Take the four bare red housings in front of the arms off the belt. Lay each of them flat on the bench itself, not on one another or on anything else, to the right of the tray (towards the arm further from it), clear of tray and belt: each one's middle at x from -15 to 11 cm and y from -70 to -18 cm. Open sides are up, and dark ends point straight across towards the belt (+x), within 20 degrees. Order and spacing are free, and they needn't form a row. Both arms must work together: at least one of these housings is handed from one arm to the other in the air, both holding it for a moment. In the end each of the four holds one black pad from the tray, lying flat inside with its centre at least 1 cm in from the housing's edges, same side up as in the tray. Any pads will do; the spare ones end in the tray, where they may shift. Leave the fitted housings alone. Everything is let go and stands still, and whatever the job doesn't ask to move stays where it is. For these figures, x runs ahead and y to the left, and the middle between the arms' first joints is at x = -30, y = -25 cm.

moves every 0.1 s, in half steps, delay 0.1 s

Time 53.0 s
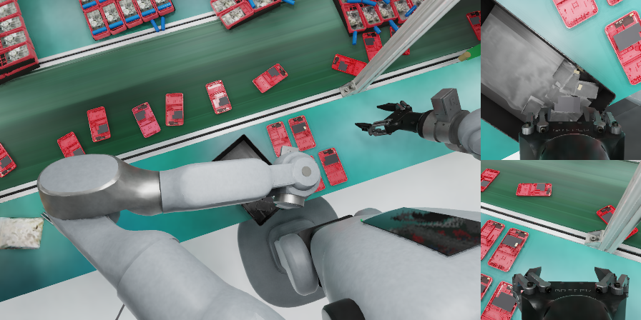C579 R598678318463580546580502560090e698569262 L523694258501600491598497482055e439593252

hold
hold
L500506500496500501500
L500512500492502499500
L499512504493504502500
L499512504493502502500e517478533
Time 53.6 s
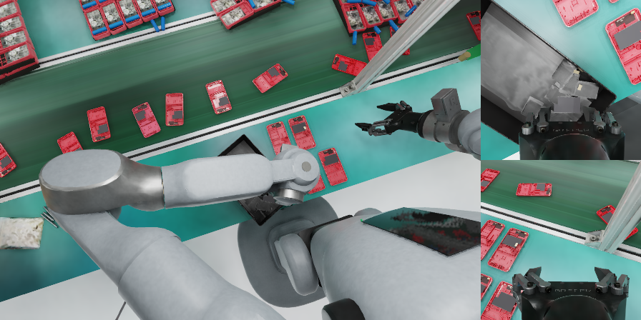C579 R598678318463580546580502560090e698569262 L523696258501599487598496482055e440592254

L499512502493504502500e519472538
L494512506492504504500
L497510501
L499510504
L500508500e505486510
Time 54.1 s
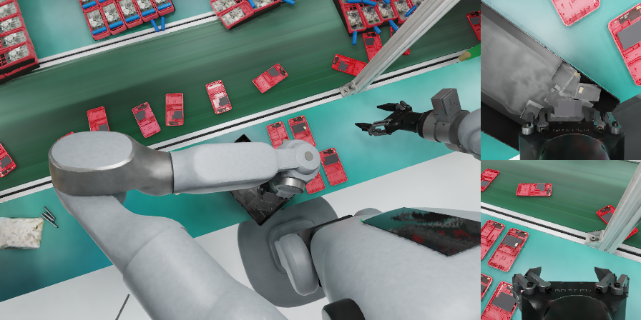C579 R598678318463580546580502560090e698569262 L523698258499598482598497480055e444589260

L501508498e506484513
L497506501
L498508499
L501508498
L501508496
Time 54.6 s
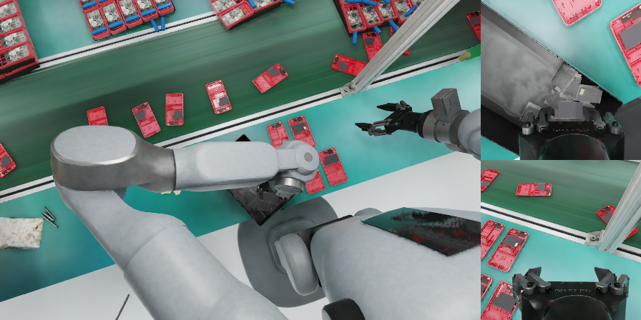C579 R598678318463580546580502560090e698569262 L522700258499598482598497479055e445587262

L501508496
L500500500
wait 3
L500498500500500500477
L500496500500500500477
L500498500500500500483
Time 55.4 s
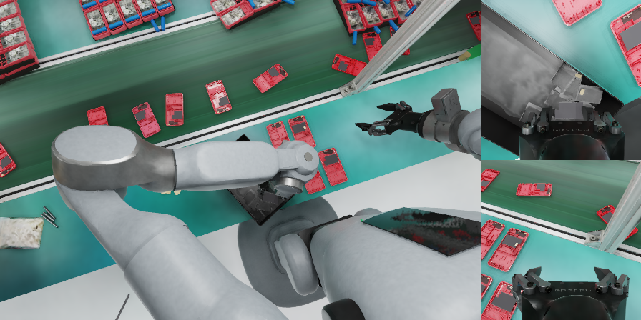C579 R598678318463580546580502560090e698569262 L522700258499598482598497479047e445587262

L501498498500500500491
L501498498500500500491
L501498498500500500491
L501482498
L501466498
L504432514503498499490
L505408523503496499490
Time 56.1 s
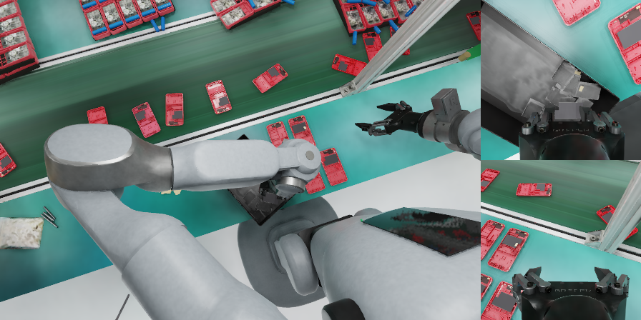C579 R598678318463580546580502560090e698569262 L522695258499598481598497480043e444585262

L511422569504484499490
L516450604507474498490
L515478635508466501490
L513494641508462501490
L515514640508462501490e523566512
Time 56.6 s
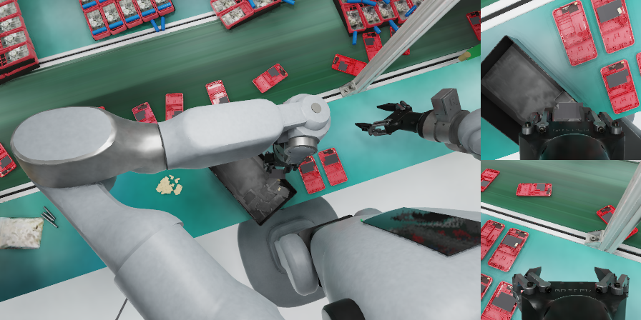C579 R598678318463580546580502560090e698569262 L525681279503599485600497499043e445578264

L517524634506462500490
L514546625506466502490
L509564614504468501490
L505568573502478501490
L500560546502486501490e525552502
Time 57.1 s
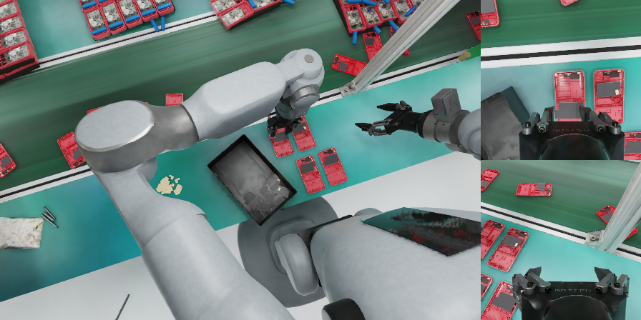C579 R598678318463580546580502560090e698569262 L530691308506599492596496527043e454590269

L498542518500494500490e513546492
L501526504
L501510504
L502504501
hold
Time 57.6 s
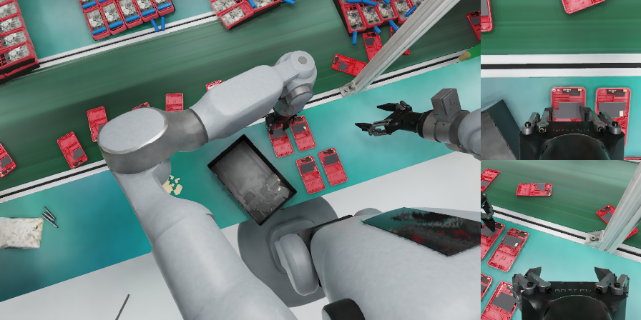C579 R598678318463580546580502560090e698569262 L529698312506599492595496531043e457597269

hold
L502500501500500500514
L502500501500500500514
L500500500500500500511
hold
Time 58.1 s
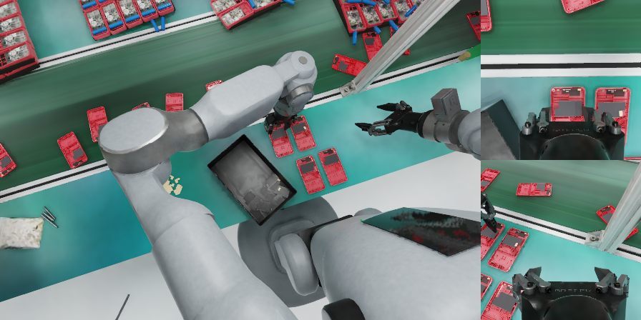C579 R598678318463580546580502560090e698569262 L530699312506599492595496531053e457597269

L500482500
L501466498
L497436472506500502535e469488479
L492416441510500503535e451480465
L495424399514502502525
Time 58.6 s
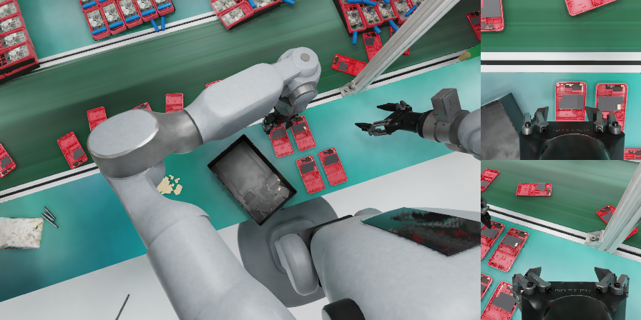C579 R598678318463580546580502560090e698569262 L528690309505600494595497532073e453595267

L496438379518504504508
L495452368515506505500
L496454372516506503500
L497466406512504502500
L500478435506504502500e486460498
